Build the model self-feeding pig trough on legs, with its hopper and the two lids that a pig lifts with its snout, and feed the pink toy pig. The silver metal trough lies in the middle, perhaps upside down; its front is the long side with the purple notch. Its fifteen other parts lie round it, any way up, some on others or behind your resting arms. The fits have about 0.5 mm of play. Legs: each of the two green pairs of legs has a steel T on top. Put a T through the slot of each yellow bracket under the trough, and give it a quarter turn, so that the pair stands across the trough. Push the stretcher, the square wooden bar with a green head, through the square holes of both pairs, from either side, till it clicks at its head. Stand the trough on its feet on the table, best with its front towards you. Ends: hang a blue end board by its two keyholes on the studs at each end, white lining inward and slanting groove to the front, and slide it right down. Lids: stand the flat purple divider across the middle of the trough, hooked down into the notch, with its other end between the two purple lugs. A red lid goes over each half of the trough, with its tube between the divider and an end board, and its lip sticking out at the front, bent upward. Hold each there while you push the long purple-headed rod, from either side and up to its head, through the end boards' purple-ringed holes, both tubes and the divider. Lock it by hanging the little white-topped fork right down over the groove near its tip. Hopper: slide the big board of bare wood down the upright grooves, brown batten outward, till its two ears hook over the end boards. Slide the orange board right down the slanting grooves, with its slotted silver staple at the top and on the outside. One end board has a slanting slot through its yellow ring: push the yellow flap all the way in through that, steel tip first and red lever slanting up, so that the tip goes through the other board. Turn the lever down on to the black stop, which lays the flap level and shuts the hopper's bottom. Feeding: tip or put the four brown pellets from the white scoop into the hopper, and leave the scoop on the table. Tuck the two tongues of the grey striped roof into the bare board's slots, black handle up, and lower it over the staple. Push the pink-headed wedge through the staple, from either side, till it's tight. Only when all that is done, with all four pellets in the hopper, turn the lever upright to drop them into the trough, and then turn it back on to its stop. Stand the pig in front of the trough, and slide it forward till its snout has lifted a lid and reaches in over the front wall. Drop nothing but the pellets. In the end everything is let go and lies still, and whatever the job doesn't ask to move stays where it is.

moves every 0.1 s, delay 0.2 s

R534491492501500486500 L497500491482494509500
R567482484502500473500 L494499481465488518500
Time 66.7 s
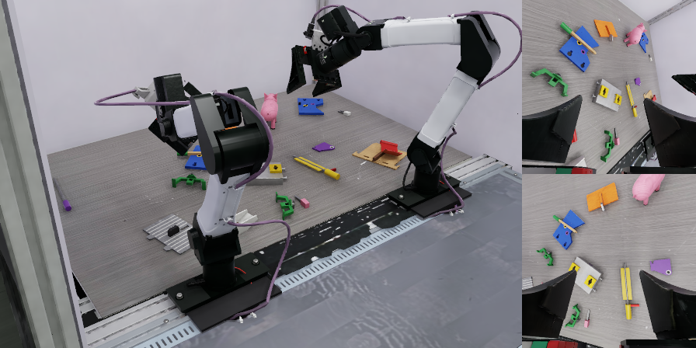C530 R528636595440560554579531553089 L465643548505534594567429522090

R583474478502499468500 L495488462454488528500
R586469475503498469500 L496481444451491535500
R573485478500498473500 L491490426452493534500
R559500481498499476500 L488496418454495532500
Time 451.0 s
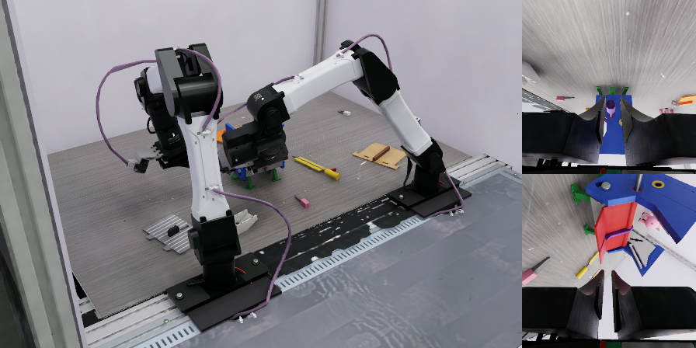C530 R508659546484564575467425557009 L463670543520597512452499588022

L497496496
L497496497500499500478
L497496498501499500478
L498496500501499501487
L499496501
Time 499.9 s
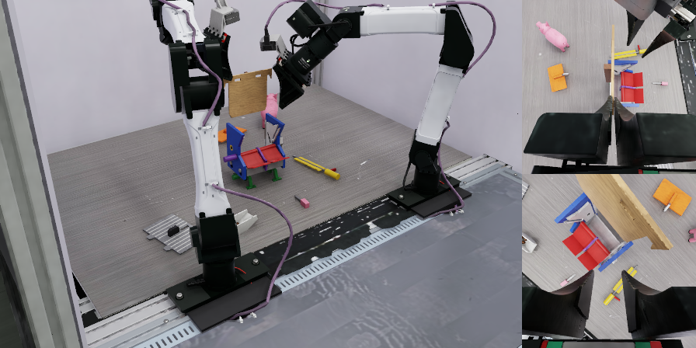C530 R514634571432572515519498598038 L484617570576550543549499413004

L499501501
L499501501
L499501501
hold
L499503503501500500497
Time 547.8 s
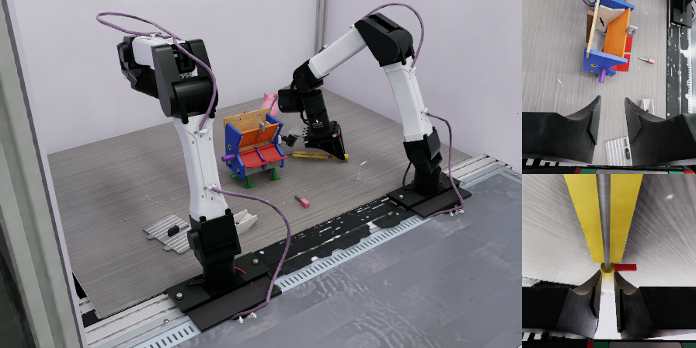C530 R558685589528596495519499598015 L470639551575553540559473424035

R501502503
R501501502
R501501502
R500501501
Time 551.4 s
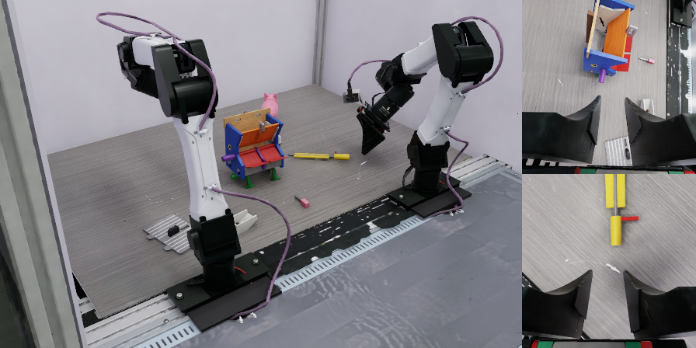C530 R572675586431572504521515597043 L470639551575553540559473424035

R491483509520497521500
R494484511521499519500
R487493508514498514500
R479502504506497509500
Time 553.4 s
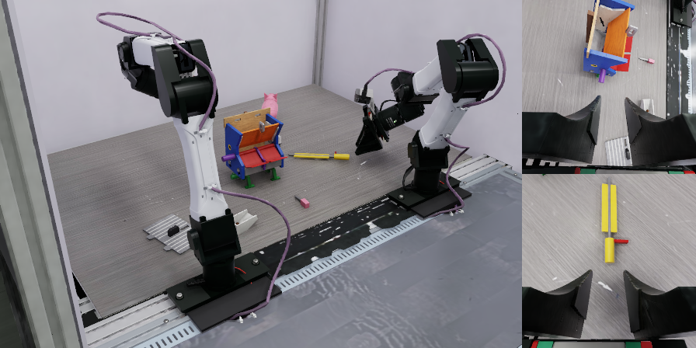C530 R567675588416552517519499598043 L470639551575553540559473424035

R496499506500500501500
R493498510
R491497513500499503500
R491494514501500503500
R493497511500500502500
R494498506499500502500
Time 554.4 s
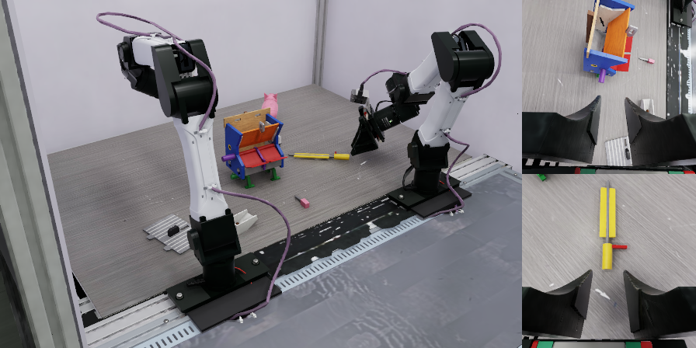C530 R564677590415552512517505598043 L470639551575553540559473424035

R497499503
R499498505
R499498505
R499498505
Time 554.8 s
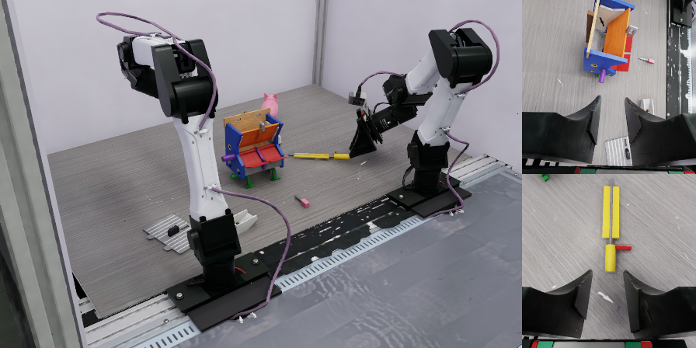C530 R564678589415552510517508598043 L470639551575553540559473424035

R499498504
R499498504
R500498503
R500499502
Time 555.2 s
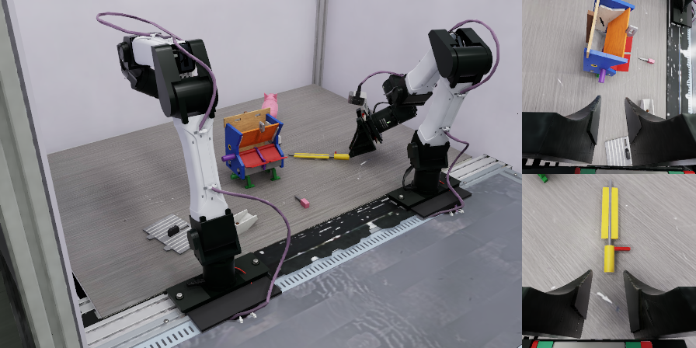C530 R563678590415552511517508598043 L470639551575553540559473424035

hold
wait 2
R498506502501501499500
R495511504502502498500
R494515504502503498500
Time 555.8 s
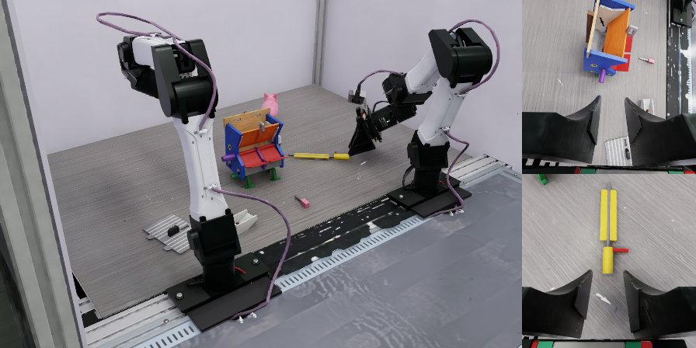C530 R563677590415551511517508598043 L470639551575553540559473424035

R497516502500504497500
R498514499499504498500
R497510499499502498500
R495510497
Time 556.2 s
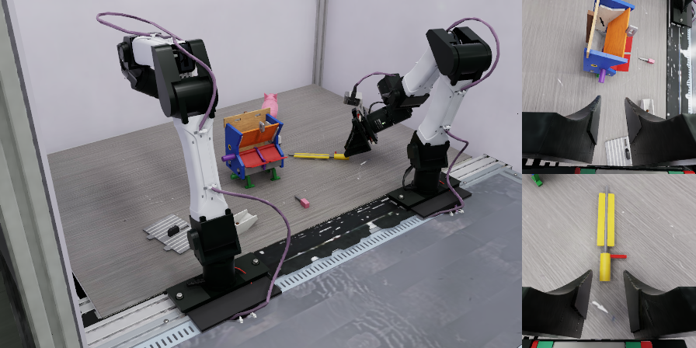C530 R560679592415551513518505598043 L470639551575553540559473424035

R495511495497500499500
R495510495
R497509496
R499508496
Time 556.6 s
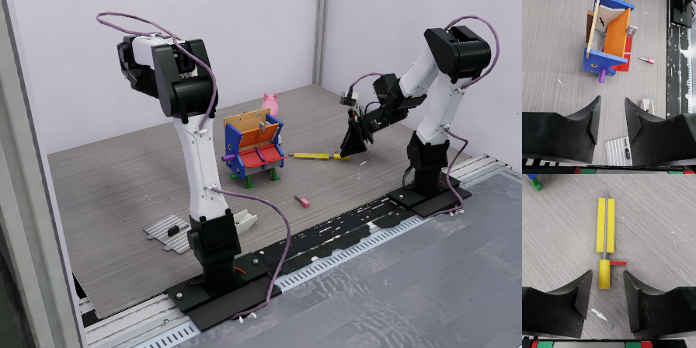C530 R557680592414550511516506598043 L470639551575553540559473424035

R502508496
R504510496498502498500
R505510495498501498500
R505510495498501498500
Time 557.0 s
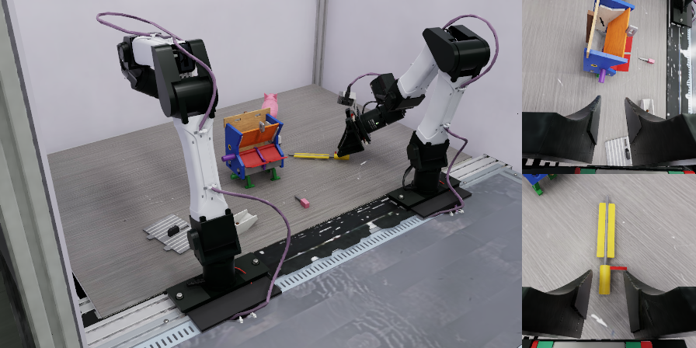C530 R556679592414550511516506598043 L470639551575553540559473424035

R505509495
R504505498
R502502500
hold
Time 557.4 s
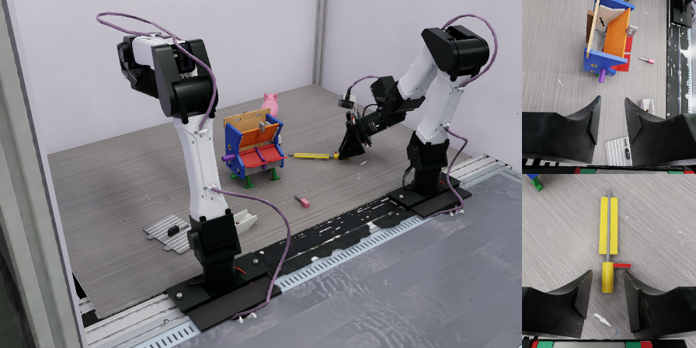C530 R557681590415551510517508598043 L470639551575553540559473424035

hold
hold
hold
R500500500501500500460
R500500500501500500460
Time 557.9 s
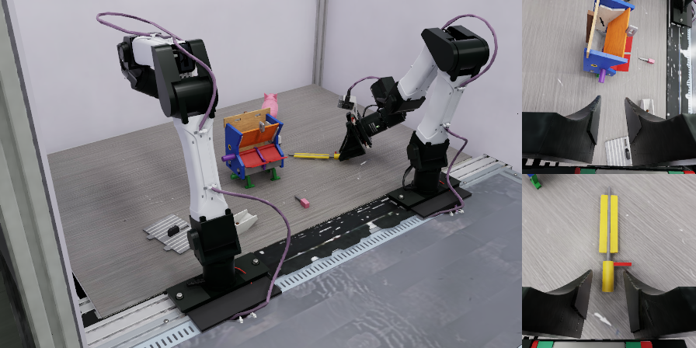C530 R557682591415551511517508598043 L470639551575553540559473424035

R500500500501500500471
R500500500500500500485
R501500500500500500485
R500500500500500500485
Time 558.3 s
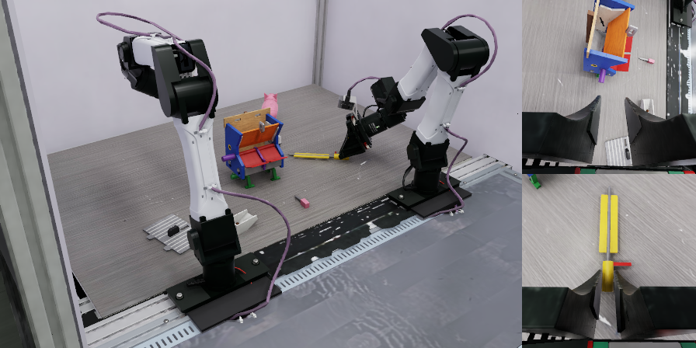C530 R557682591415551511517508598016 L470639551575553540559473424035

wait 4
R500483499499499500490 L514486513497493511500
R499466498497499501490 L528472525493486522500
R497453500500498502490 L544472536490480524500
R495446504504496503490 L552471543491475522500
R494466506515488505490 L543481542493472515500
R494487507525481506490 L533494540493471510500
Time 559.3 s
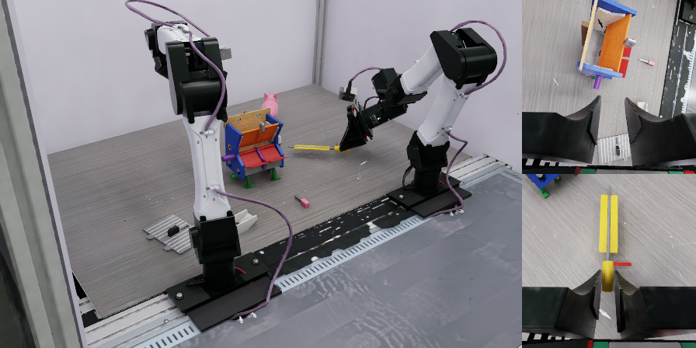C530 R556671592414550513517503599016 L485636556563569536567475430035

R492496508531476508490 L524501533494475506500
R489493510535474509490 L522505528495479503500
R486485510538473511490 L513501521499485502500
R484480511540474512490 L505494518503490502500
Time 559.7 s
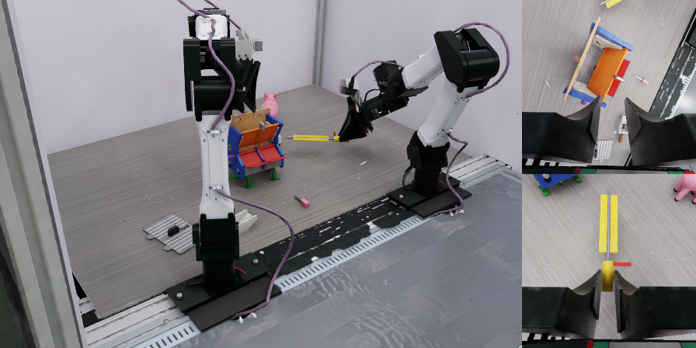C530 R556670594412546510501481598016 L496638562550579537581473448035

R484479510539475513490 L499489516506493502500
R485479509539476513490 L497489515507496502500
R486480506537477513490 L498488515508497502500
R487480503536479513490 L498488515508498502500
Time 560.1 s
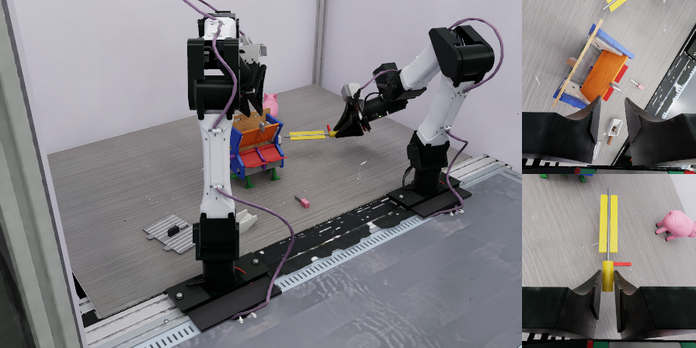C530 R553667598408538505483448584016 L498640563547580537585471455035

R488479502534480513490 L499489513507499502500
R489479501532482513490 L500490509506500501500
R487480499529483512490 L501494505503500501500
R485481496526484511490 L501498501
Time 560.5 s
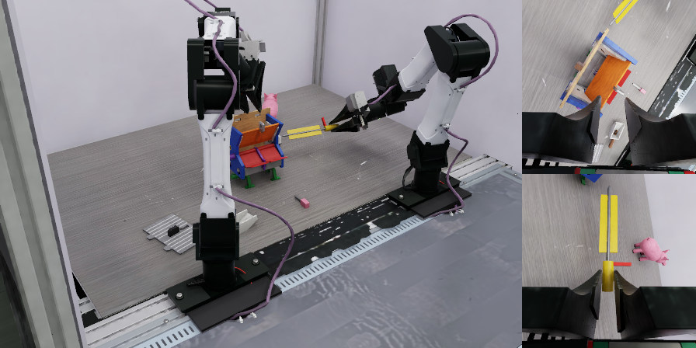C530 R550664600405531500475423559016 L497637566545579543586475456035

R483487491516488508490
R482493487506492505490
R485495486500494504490 L500501498
R490495491498497503490 L500501498
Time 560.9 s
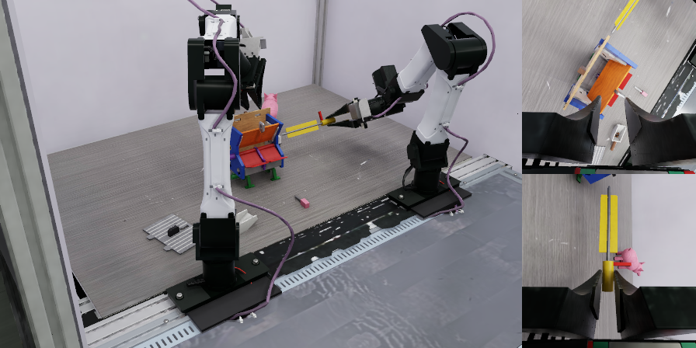C530 R547662599404527496474412539016 L497636567544578544586476455035

R495494498 L500501498
R497495498
R497496498
R497497497 L500501498
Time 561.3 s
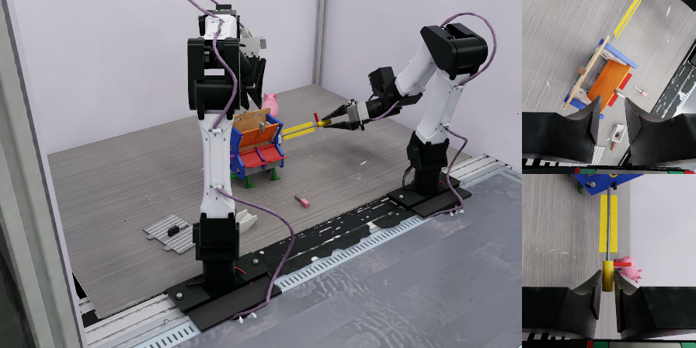C530 R545662598403525495475411538016 L497636567544578544586476455035

R497497497 L500501498
R498497497
R499498498
hold
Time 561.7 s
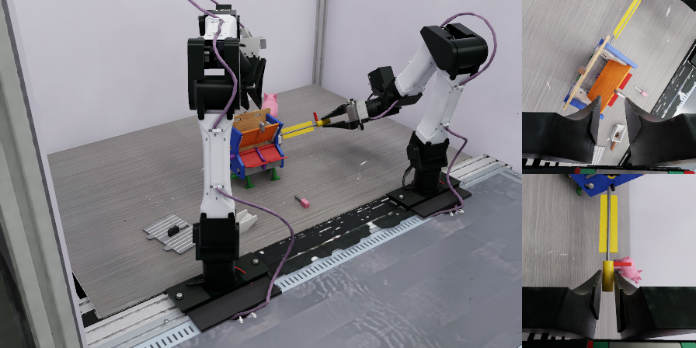C530 R545661598403525494475412540016 L497636567544578544586476455035

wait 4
R497498500501499501490
R495497500502499503490
R493499499501499503490
R492502497499499502490
